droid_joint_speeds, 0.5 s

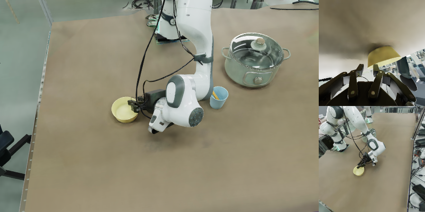R joints 6 49 -16 -93 -29 96 -15, 466 -235 44, -65 -54 -53, 48 -84 26, 32. Camera 1159 -229 989, -57 8 -82, 14 99 0

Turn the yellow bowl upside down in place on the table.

[0.00, 0.00, 0.00, 0.00, 0.00, 0.00, 0.00, 0.50]
